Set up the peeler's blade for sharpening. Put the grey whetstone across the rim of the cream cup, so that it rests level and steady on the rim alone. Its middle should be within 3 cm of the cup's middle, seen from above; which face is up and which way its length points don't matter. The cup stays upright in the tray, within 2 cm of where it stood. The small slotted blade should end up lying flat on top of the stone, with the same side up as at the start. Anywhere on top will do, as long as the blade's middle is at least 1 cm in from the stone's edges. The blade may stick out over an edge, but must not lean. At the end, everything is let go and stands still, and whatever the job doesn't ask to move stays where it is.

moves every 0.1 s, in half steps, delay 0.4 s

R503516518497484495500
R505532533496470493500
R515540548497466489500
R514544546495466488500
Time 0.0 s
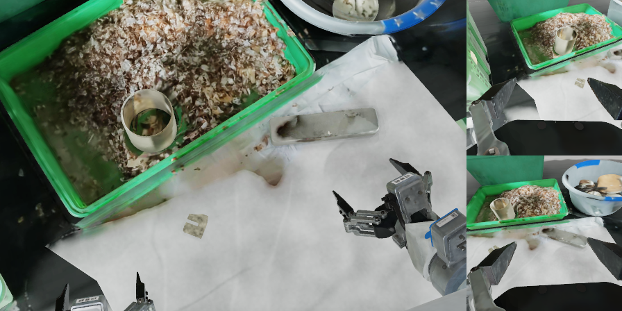C573 R550742316460557572588500548102e625667191 L453744279488559580599498516101e476666135

R515544548497464489500
R515544546497464489500
R515546546495466488494
R514544546495466488494
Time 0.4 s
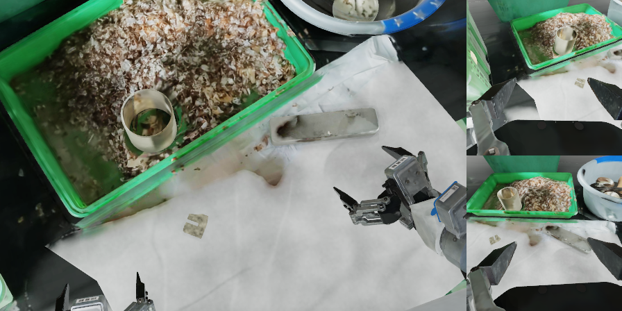C573 R550748321449562560575498566102e633670204 L453744279488559580599498516101e476666135

R513544548495464488494
R515546546495464488500
R517544549495466488500
R515546546495466488500
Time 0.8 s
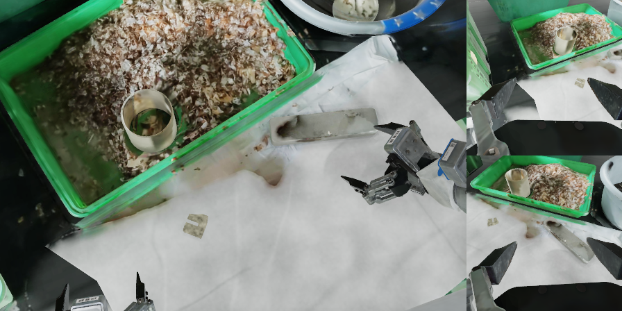C573 R552756330440567543555495583099e641672226 L453744279488559580599498516101e476666135

R515544548495464488500
R517544549495466488500
R514526536498482493500
R510524530497484495495
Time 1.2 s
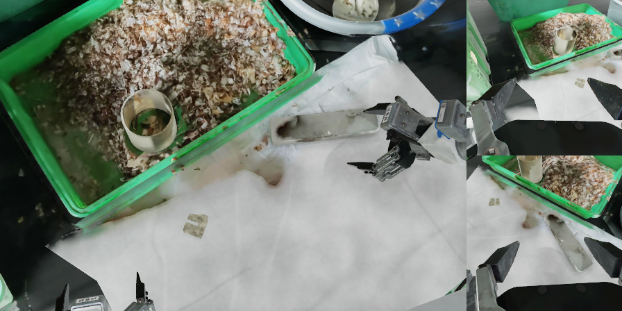C573 R554766339436574521527495596095e641674250 L453744279488559580599498516101e476666135

R506530521495478494495
R507526531498480493500
R508516521499490496500
R504514514497492497500
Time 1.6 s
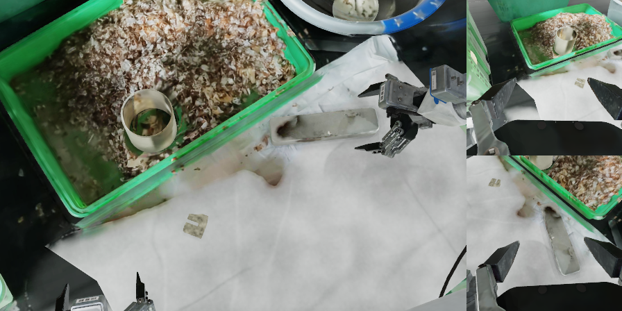C573 R556771346437577509509496599094e636676264 L453744279488559580599498516101e476666135

R505516510497488495500
R503514518499490496500
R504512514499492498500
R505512510499492498500
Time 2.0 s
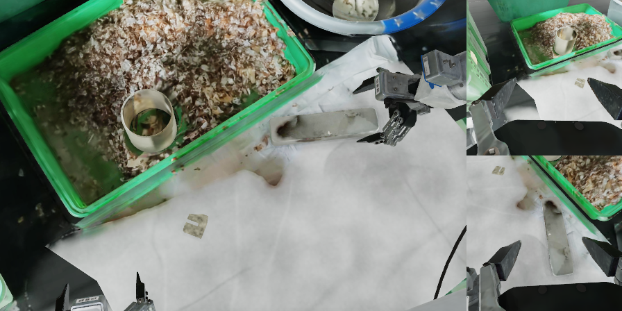C573 R557776349440580499496499600090e629677274 L453744279488559580599498516101e476666135

R505512512499492498500
R503512511499490498500
R502508507499494498500
R503504505
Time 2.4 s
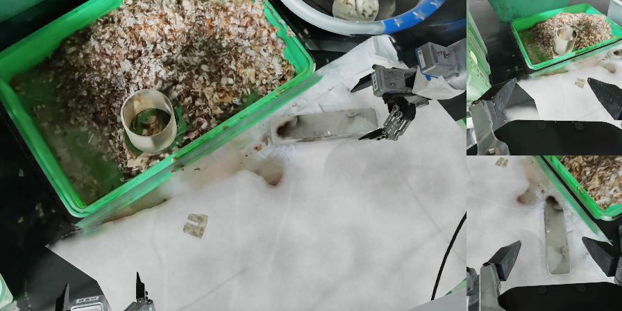C573 R557778352442581494489499599090e625678279 L453744279488559580599498516101e476666135

hold
hold
hold
hold
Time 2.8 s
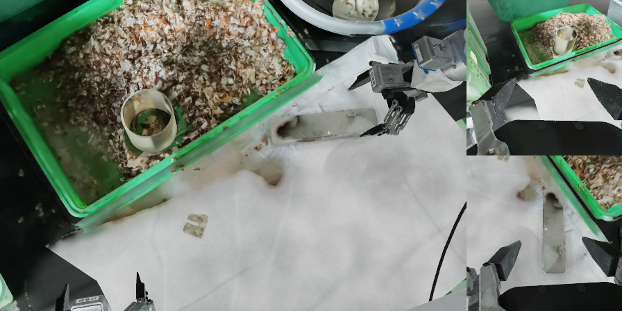C573 R558779354443581491485500599090e622678283 L453744279488559580599498516101e476666135

R489524501500502500500
R478546504500504500500
R470560502498506499500
R471562506500508500500
R472562504500506500500
R471562500
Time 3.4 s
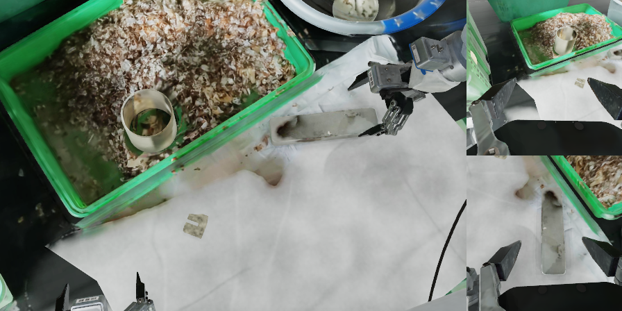C573 R556782354443582492485500599090e619679284 L453744279488559580599498516101e476666135

R477548501498504499485
R483538501498504499485
R496520501501502498460
R500506500501500498460
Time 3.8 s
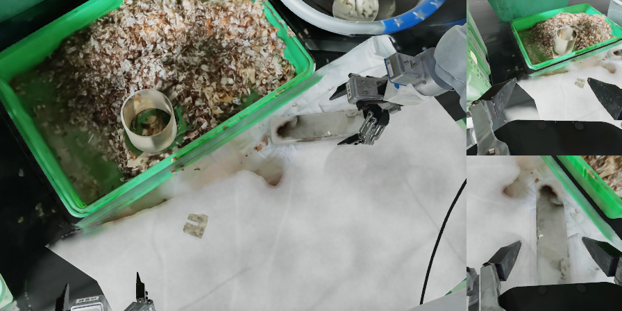C573 R549795355442581493488500599090e609683286 L453744279488559580599498516101e476666135

R502500501500500500460
R504502501500500500460
R504502501500500500460
R504502501500500500460
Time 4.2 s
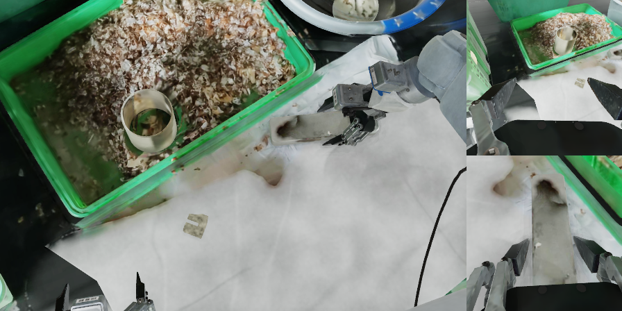C573 R545801355442582494490500599051e602685289 L453744279488559580599498516101e476666135

R504486501
R504470501
R501444502
R491424508
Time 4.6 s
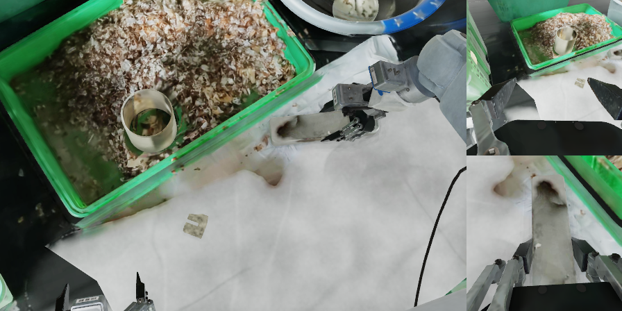C573 R545801355442581493489500599051e603684289 L453744279488559580599498516101e476666135

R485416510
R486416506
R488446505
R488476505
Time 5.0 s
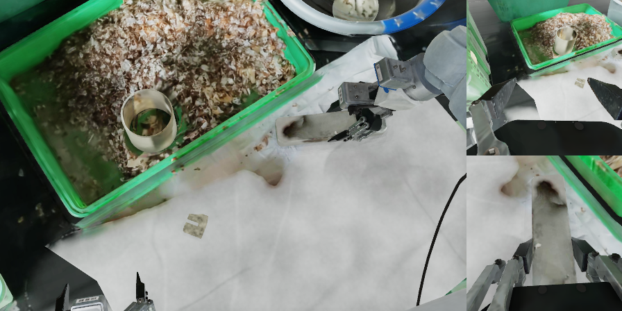C573 R548795353444583492490502599051e608684286 L453744279488559580599498516101e476666135

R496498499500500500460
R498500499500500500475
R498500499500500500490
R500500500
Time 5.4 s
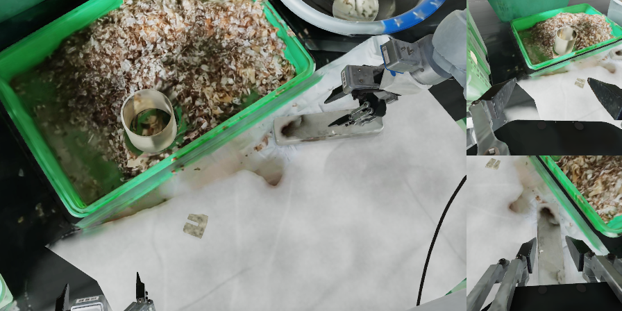C573 R546782355443582494489500599026e616681283 L453744279488559580599498516101e476666135

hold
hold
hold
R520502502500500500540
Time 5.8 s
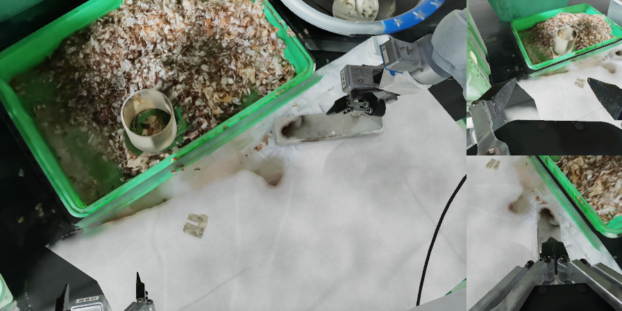C573 R546782355443582493490501599000e616681283 L453744279488559580599498516101e476666135

R537504503500500500540
R545506503500502500534
R539504503498502499540
R529502502498500499540
R524502503500500500539
R521500506500502500523
R519500506501502498510
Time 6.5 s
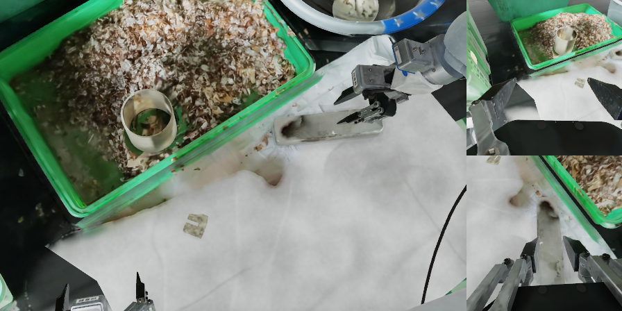C573 R551783355442581494489500599043e618681283 L453744279488559580599498516101e476666135

R518500503
R518500503
R516500503
R512500501
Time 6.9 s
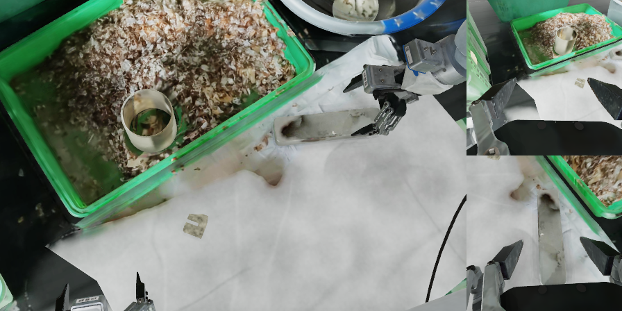C573 R555784355443582493489501599086e618680283 L453744279488559580599498516101e476666135

R506500500
hold
R504500501
hold
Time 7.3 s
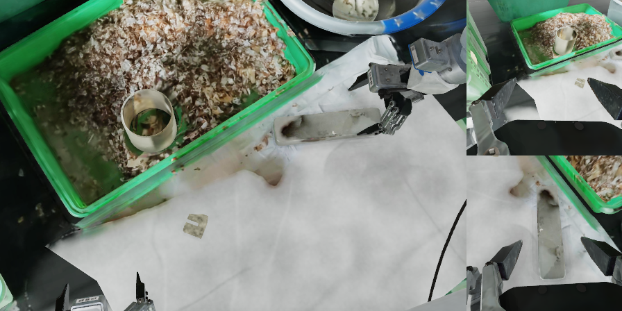C573 R558784356443582494489500599087e619680283 L453744279488559580599498516101e476666135

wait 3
R490516499
R478534498
R466546496
R468544495
R482530499
R485526500
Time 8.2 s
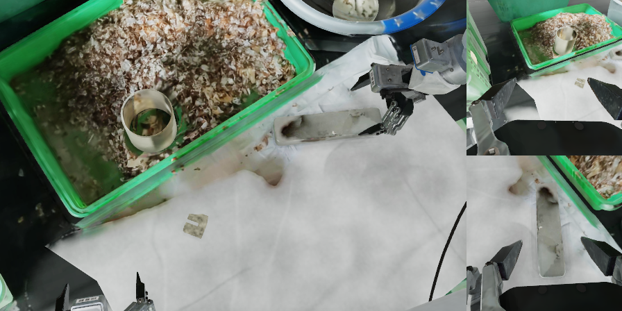C573 R557786356443582494490500599087e617680284 L453744279488559580599498516101e476666135

R485524500
R482522497
R486518498
R489514501
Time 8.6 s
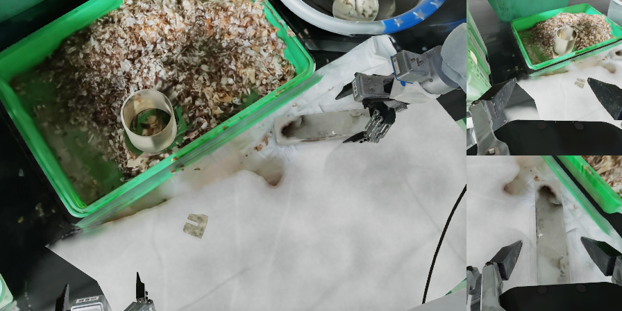C573 R552793355443582494490500599087e611683286 L453744279488559580599498516101e476666135

R490514499500498500488
R490514499500498500488
R490514499500500500491
R490512499
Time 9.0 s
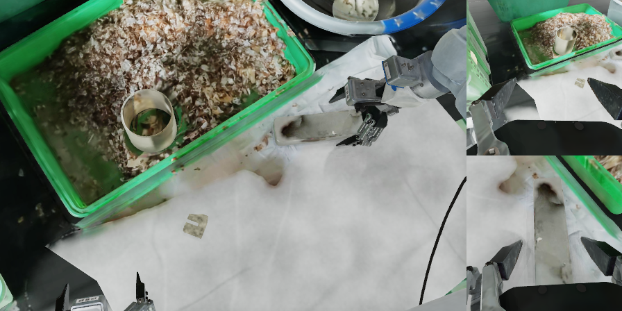C573 R550797355443582494490501599087e607684287 L453744279488559580599498516101e476666135

R494508500500500500460
R496502501500500500460
R498500501500500500460
R498500499500500500460
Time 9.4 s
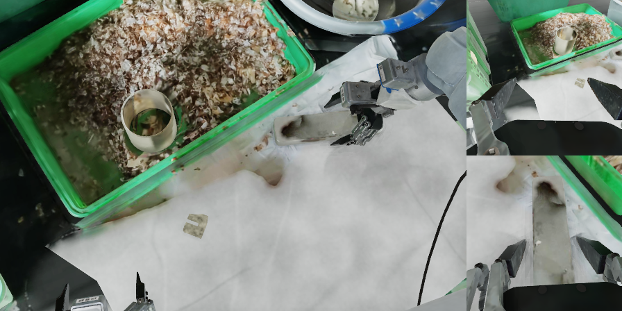C573 R548799355443582493489501599076e604684288 L453744279488559580599498516101e476666135

R498500501500500500460
R498500499500500500460
hold
hold
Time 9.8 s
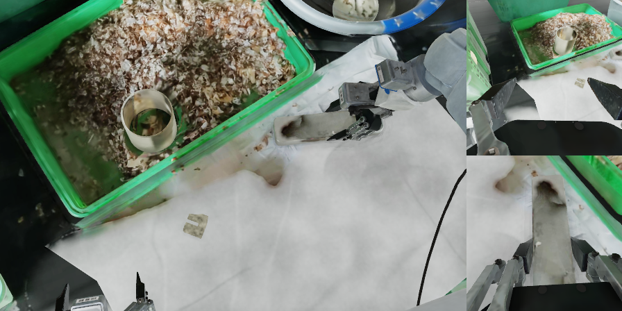C573 R548800355443582493490501599051e604684289 L453744279488559580599498516101e476666135

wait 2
R498484501
R498468501
R498444501
R494426507
R489418507
R488418505
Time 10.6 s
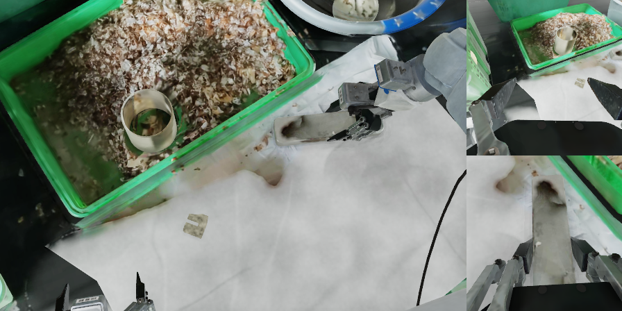C573 R549798354444582493490502599051e607684287 L453744279488559580599498516101e476666135

R491448503
R493478504
R496494501
R496496501
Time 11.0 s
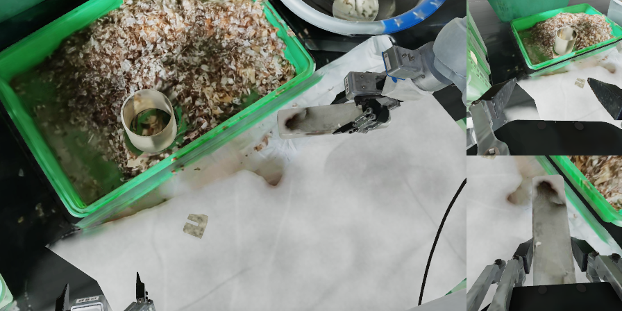C573 R549786354444582493490502600051e614682284 L453744279488559580599498516101e476666135

R495496503
R497496503
R498496501
hold
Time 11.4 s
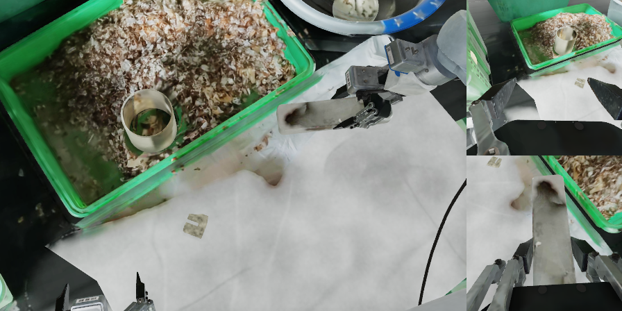C573 R548782354443582493490501599051e617681283 L453744279488559580599498516101e476666135

hold
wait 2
R479484500
R456468501500504500490
R441458501
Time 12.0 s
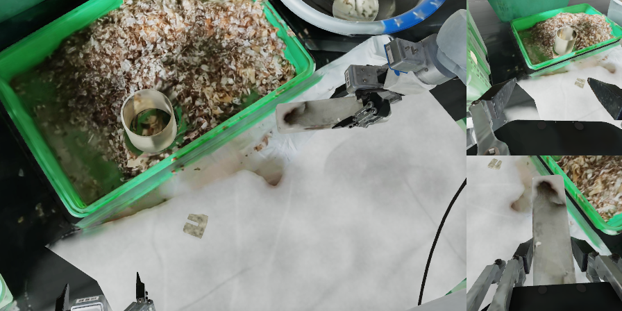C573 R548782354443582493490501599051e617681283 L453744279488559580599498516101e476666135

R438460498502504501490
R436466498
R434468497502502501490
R432474498502504501490
R429476502502504501490
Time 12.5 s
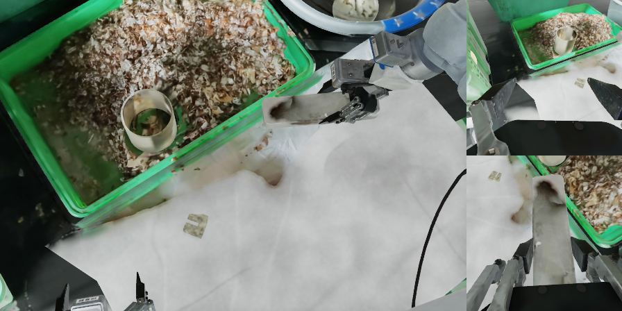C573 R539775355443582495493501600051e616682282 L453744279488559580599498516101e476666135

R427482499501504502490
R429486502
R431494500500504500490
R429496502
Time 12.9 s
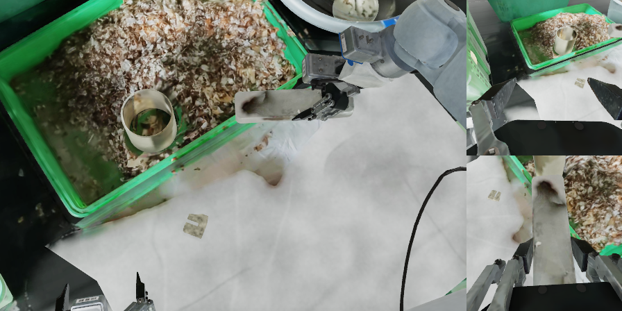C573 R526770354443582497496501600051e613684282 L453744279488559580599498516101e476666135

R429498500502504501490
R431502500
R434504499501504498490
R430502502501506498490
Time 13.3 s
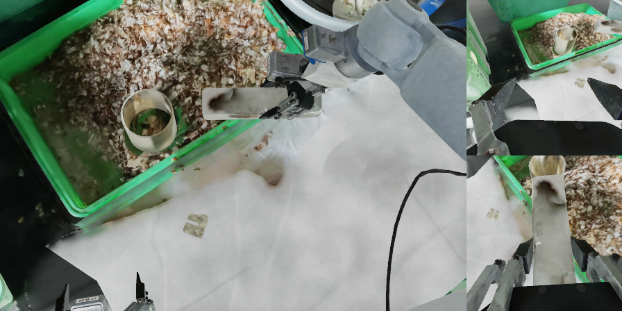C573 R513768354442582498499501600051e607686284 L453744279488559580599498516101e476666135

R430500502
R431502500500504500490
R433502501
R431502500500504500490
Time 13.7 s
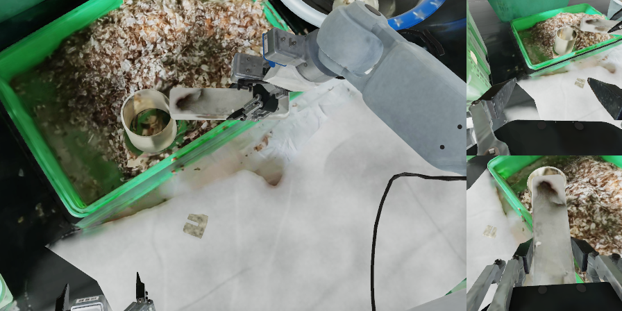C573 R499768354443582501503501600051e598689285 L453744279488559580599498516101e476666135

R433504501
R433506501501504498490
R460504501
R465506500
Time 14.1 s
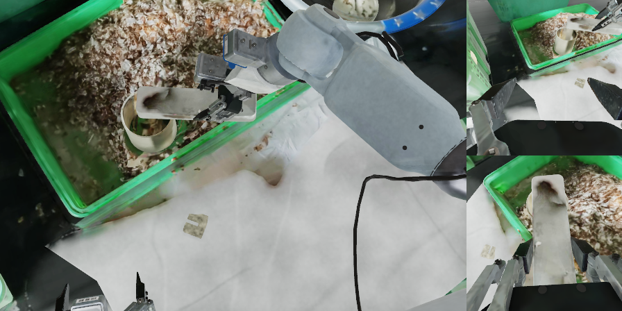C573 R483768354442582503506501600051e586690286 L453744279488559580599498516101e476666135

R466510502500502500490
R458508500e475492513
R471504500502502501490e489490516
R486510504
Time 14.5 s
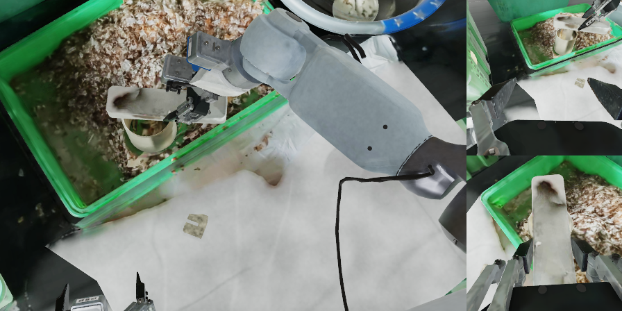C573 R474769354443582504508501600051e577690288 L453744279488559580599498516101e476666135

R487516500
R485516500
R484510499
R487510500
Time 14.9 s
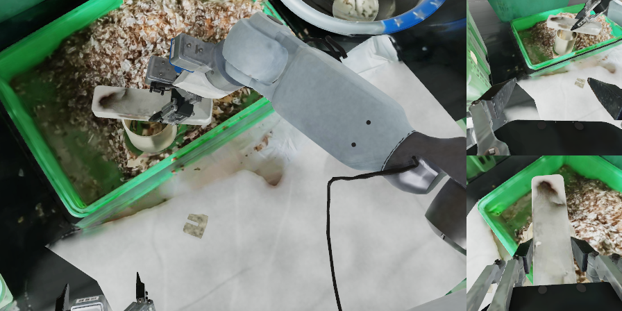C573 R467771354442582505510501600051e574689289 L453744279488559580599498516101e476666135

R489510503e494490513
R489510501501502498490e495488515
R493508502
R499506504
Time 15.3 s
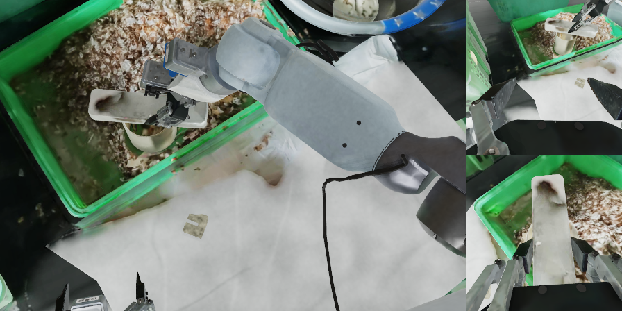C573 R465773354442582505510501600051e571688290 L453744279488559580599498516101e476666135

hold
R496498501
R496498501
R496498501
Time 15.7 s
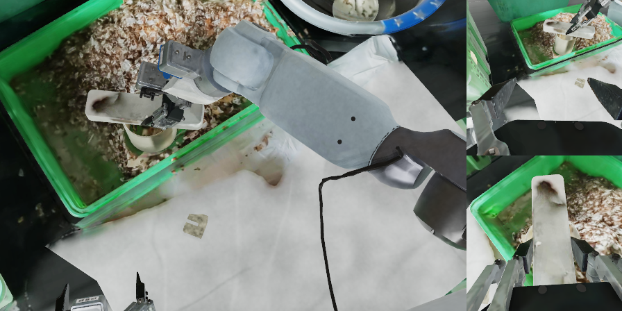C573 R464775354443582505511501599051e570687292 L453744279488559580599498516101e476666135

hold
hold
hold
hold
R500506500
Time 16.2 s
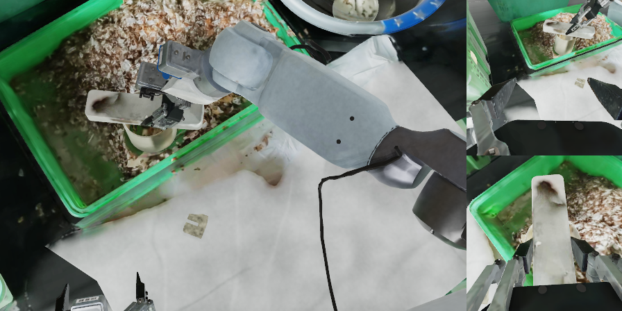C573 R463775354443582506511501599051e570687292 L453744279488559580599498516101e476666135

R500510500
R500512500
R502510501
R502508501e505492512
R502508499e509492513
R506508500
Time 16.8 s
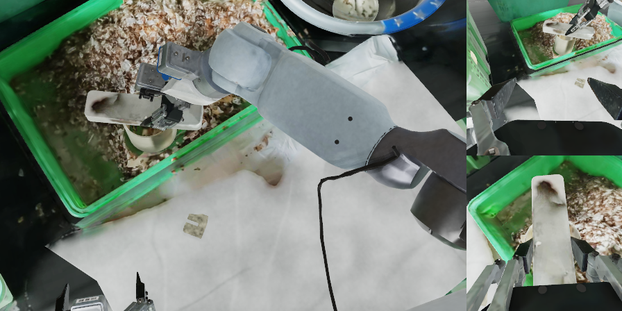C573 R463777354443582506511501599051e569687292 L453744279488559580599498516101e476666135

R508508500
R508510500
R509512498
R500500500
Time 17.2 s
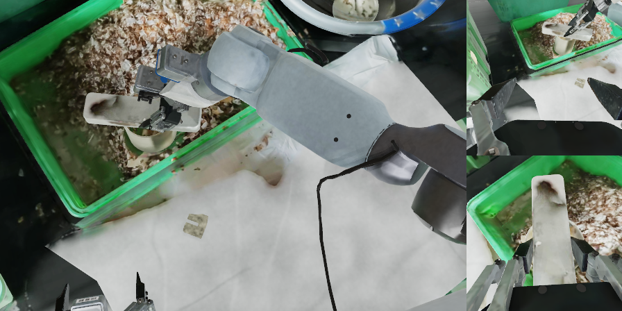C573 R462777354443582506510501599051e569686293 L453744279488559580599498516101e476666135

R500500500500500500490
hold
R502504499
R504504499
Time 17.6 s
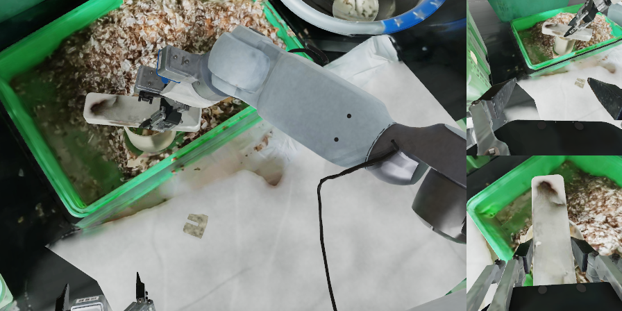C573 R462777354442582506510500599051e569686293 L453744279488559580599498516101e476666135

R504504499
R504502499
R502502499500500500523 L508510507496514505500
R502502499500500500523 L517522513490530512500
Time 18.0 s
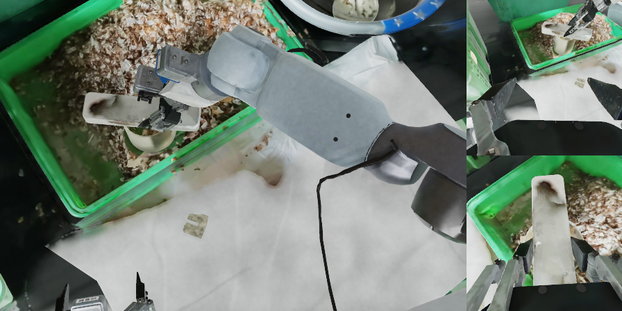C573 R462777354442581506510500599051e569686293 L453744279488559580599498516101e476666135

R515478498500500500524 L516526517490534514495
R530458496498500499511 L517526520492534512495
R537446494500500500509 L518528518490534514493
R537444488500500500506e569492508 L516528515490536514500
R541448483e571490506 L520524518490536512495
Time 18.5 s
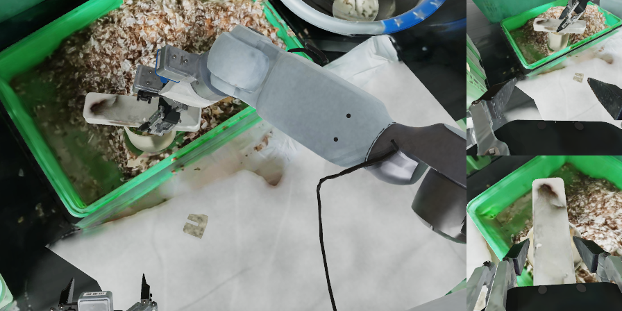C573 R462776354442581506510500600070e571686293 L456747280495562578600504503101e468668137

R546454485 L516528517490534514500
R546454480 L517526520490534514495
R549460477 L518528518490534514500
R552460480 L515526519492534514495
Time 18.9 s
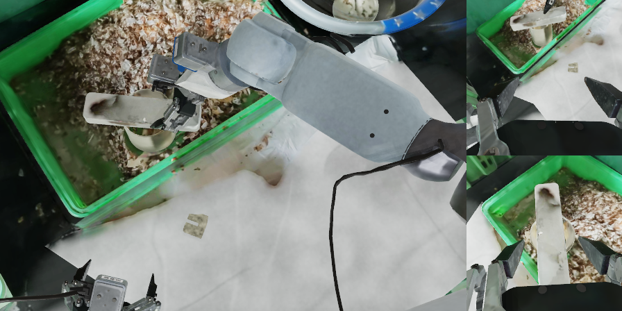C573 R471765353442582506511500599081e584685294 L460753284510569572596513474093e451671144

R552460478 L516526515490534514500
R554460479 L516526517490534514495
R552462478 L517526520490536514500
R552462480 L516528517490536514495
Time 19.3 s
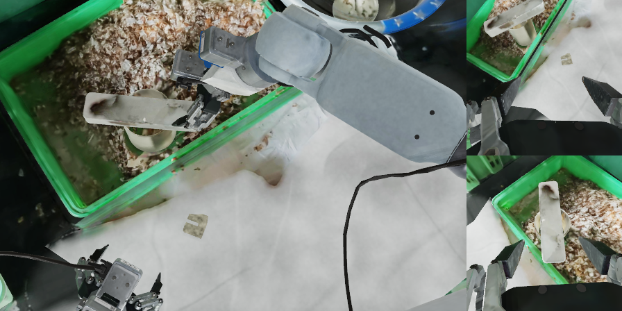C573 R480757350442581506511500599081e596684293 L464758287519574564586519453089e439673153

R556464481 L513526519492534514500
R557462484 L513526519490534514495
R554462480 L515526519490534514500
R554462480 L513526520492534514495
